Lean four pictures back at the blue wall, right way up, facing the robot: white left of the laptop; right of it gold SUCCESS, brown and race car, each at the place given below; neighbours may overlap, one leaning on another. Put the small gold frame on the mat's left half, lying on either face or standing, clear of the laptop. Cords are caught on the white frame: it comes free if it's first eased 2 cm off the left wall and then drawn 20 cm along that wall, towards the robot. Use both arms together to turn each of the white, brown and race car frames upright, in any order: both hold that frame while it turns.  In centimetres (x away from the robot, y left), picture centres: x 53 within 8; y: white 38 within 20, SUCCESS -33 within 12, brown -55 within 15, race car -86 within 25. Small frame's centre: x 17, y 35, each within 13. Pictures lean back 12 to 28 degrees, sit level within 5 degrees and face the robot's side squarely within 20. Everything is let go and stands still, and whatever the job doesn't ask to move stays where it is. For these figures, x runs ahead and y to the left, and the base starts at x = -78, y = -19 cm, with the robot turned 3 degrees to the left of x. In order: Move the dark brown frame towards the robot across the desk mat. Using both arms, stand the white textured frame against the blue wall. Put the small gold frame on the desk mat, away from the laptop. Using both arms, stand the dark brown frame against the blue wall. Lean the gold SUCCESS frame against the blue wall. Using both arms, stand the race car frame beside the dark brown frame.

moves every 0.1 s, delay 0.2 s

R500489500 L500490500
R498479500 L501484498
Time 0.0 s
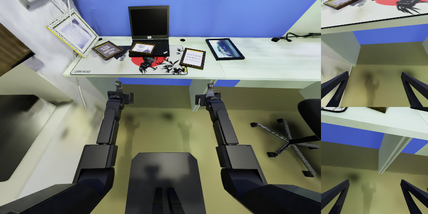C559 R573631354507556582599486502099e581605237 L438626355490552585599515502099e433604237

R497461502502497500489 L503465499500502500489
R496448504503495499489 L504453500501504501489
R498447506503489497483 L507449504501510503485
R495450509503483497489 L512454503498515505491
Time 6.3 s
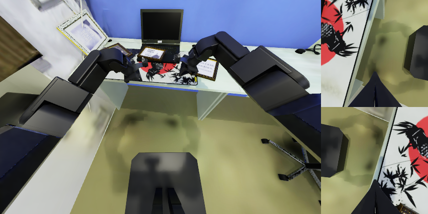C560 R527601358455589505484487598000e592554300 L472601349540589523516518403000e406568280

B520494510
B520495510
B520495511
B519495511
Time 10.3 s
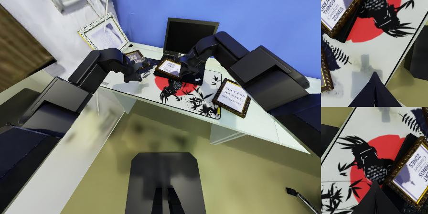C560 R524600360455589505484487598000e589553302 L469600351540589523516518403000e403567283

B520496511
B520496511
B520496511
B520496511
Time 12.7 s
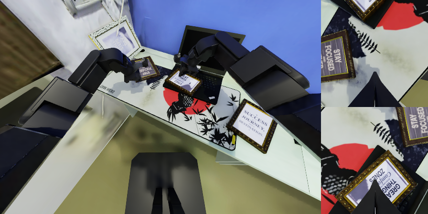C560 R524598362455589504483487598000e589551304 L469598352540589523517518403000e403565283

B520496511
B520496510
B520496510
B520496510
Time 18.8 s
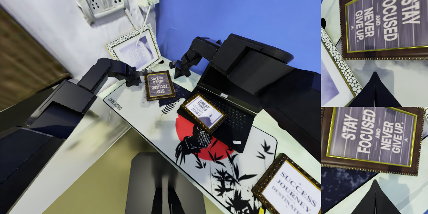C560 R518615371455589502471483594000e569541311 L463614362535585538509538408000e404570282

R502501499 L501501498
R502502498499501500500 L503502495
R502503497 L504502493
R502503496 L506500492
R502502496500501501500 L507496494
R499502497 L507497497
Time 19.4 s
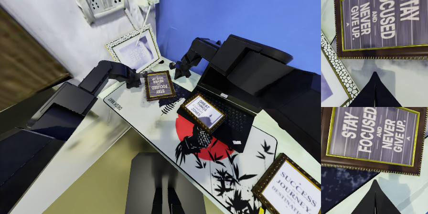C560 R519616370457590502471484595000e569541311 L463617360534586537510536407000e404571281

R500503499 L505500499
R500504501 L505502500
R501505500 L505503500
R502508499 L505504499
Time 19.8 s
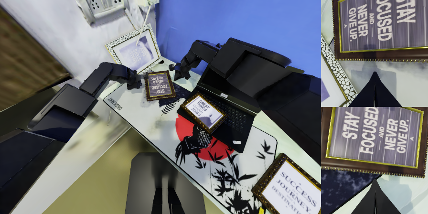C560 R517617369454589502472484595000e569543311 L464618359535586538510537408000e404572281

R502510499 L505505500
R501510499 L504506500
R498508498 L503506500
R497507498 L502506500
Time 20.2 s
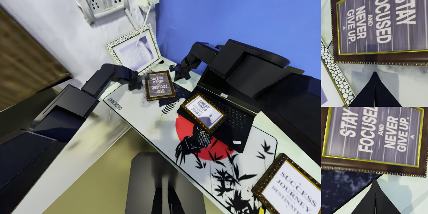C560 R518619370454589503473484595000e569544310 L465619359535585538509538408000e404572281

R498507499 L500506500
R500508499 L501507499
R500508499 L501506500
R500508499 L501506499
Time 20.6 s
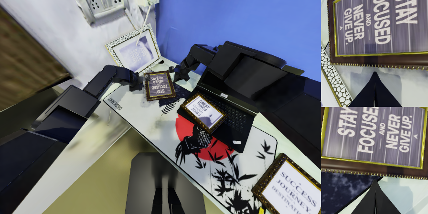C560 R518621369454589502473483595000e567544311 L466621359535585538509538408000e405573281

R500508498 L500506500
R500507498 L500506500
R500506498 L500504500
R499505498 L500503499
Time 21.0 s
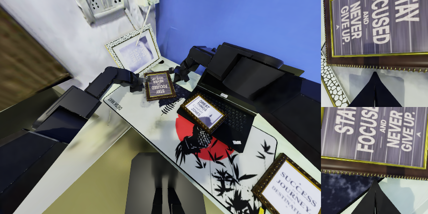C560 R518623370454589503473483595000e566545311 L466623359536585538509538408000e405573281

R500500500500500500500 L500500500
hold
L500499500
hold
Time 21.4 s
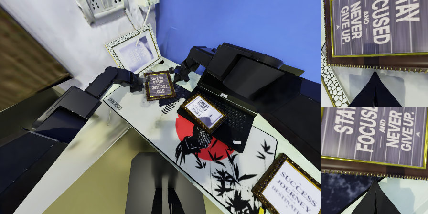C560 R518623370453588503474483595000e566545311 L466623359536585539509538408000e405573281

R496499498 L503498500
R493498496500499498500 L505497501500501500500
R486497495 L509496501
R480497494 L513495501
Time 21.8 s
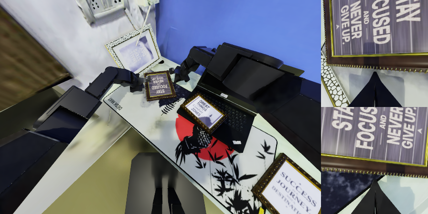C560 R519624370458590504473484595000e566545311 L466623359535585539509538408000e406573281

R473496493499499503500 L519493501
R467494491499498504500 L520491502
R462492490499498505500 L520487503
R456490489499497506500 L525484503501502498500
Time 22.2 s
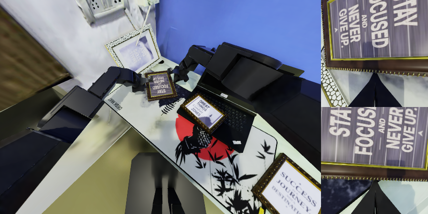C560 R518623370461592505475485596000e566545311 L470623359533587537508537407000e408574282

R456490490499495507500 L525484504502503496500
R457483489499494508500 L524478503502503495500
R459476489500494508500 L523472502502503495500
R459468491501493509500 L524464503503504495500
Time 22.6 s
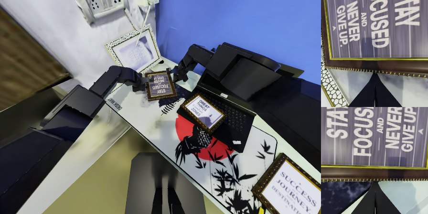C560 R518623370464593505478486597000e566546310 L469623359530588536510535407000e409574283

R462462493501493510500 L526457504505505494500
R463468495501494509500 L528461506507505494500
R462474498502494509500 L528469505506505493500
R463478497502494508500 L528475503505505494500
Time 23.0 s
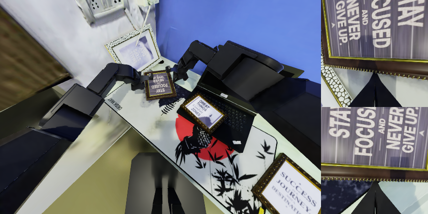C560 R517619368463593503477488597000e568546310 L468618358528589535510533406000e408573283

R463478497502494508500 L528475503505505494500
R463478497502494508500 L529476503505506494500
R463478497503494508500 L528476503505506494500
R463478497503494509500 L528476503505505494500
R462478497502494509500 L527477502505505494500
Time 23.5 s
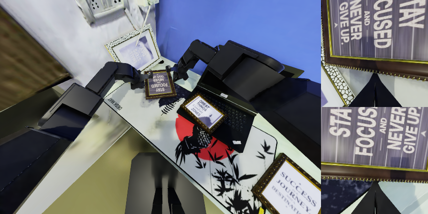C560 R517619368464593502477488597000e568546310 L468618359529589535511534406000e408573283

R463478497502494509500 L528477502504505494500
R463479497502495509500 L528477502504505494500
R463480496502495509500 L528477502505505494500
R463479497502494509500 L528478502505506494500
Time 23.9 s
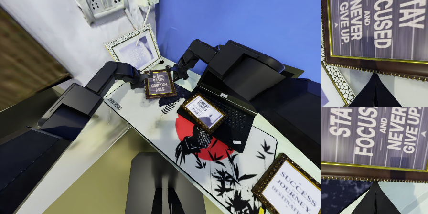C560 R517618368464593503477488597000e569546310 L468617359529589535511534406000e408573283

R463480496502494509500e492494503 L528478502505506494500
R464480496502494508500 L529478502504505495500
R466480496502493507500 L531478501504506494500
R466479498503494506500 L531478502505506494500
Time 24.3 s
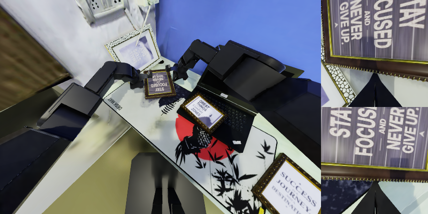C560 R516618368462592503478488597000e569546310 L467617359529589536511534407000e408573283

R466479498503494506500 L531478502505506494500
R464477498502494508500 L529478502505505495500
R464478498502494508500 L529479502504505495500
R465478499502494508500 L530479502504506494500
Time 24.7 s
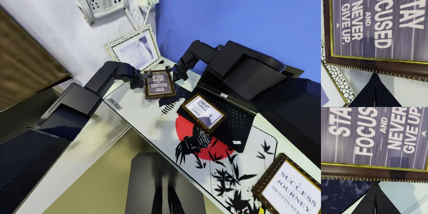C560 R516619367463593503477488597000e569546310 L467617359529589535511534407000e408573283

R465478498502494507500 L531478502504506494500
R465478499503494507500 L531478502504505494500
R463477490502496507500 L527479496504507494500
R462476481500498507500 L523480490504510494500
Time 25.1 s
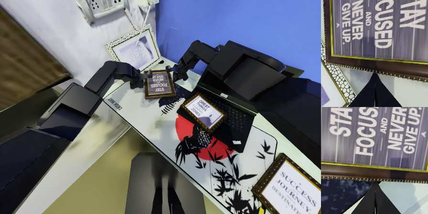C560 R516619367462593502477488597000e569547309 L467617359529589535511534406000e407573283

R458479468498500511500 L517481481504512494500
R458486458498501510500 L515483475504513495500
R461486469500497511500 L519484482504511494500
R464482470501497510500e508517488 L521484482503511494500
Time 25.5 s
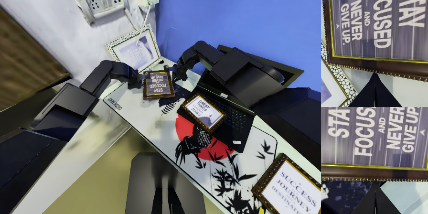C560 R514616361465594502485492598000e574554305 L465615355532588534505535406000e404572281

R466475470501502508500e510516487 L522484478503513495500
R467479470502497507500 L523483480503512494500
R465488462499497508500 L520487478503512495500
R466485459499501508500 L520488474502514494500
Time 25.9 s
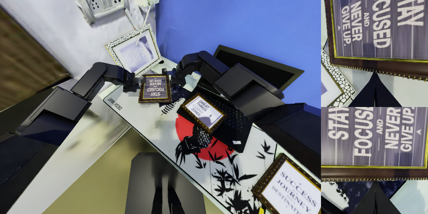C560 R511616351463593503493494600000e581564298 L461615349535588532497535406000e398571277

R468483466501498508500 L522486478503512495500
R469483464500498508500 L522487478503512495500
R470480463499502508500 L523487474503514494500
R470480467501498509500 L523487477502512495500
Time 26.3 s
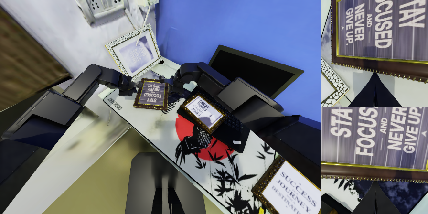C560 R508618340463593501500499600000e584572291 L458615343537588528489534407000e394569273

R471481465500499510500e506506492 L524489475502513495500
R474479465500504509500e510504491 L526488472502515494500
R476480468502498507500 L528490473501513495500e495494500
R474483462500498508500 L526492472501513495500e494492501
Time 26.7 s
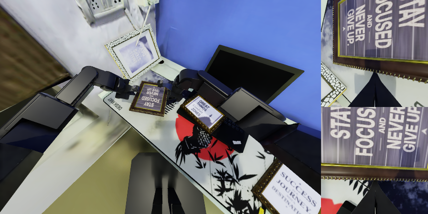C560 R506618330461592502511503599000e587577285 L456614336540588525481535408000e390568270

R475483460499503508500 L527490468501516494500
R476481467501499509500e505502494 L528486476502514495500
R479481468501500509500e507499496 L530486475501514494500
R483479467501504507500 L533488468501517493500
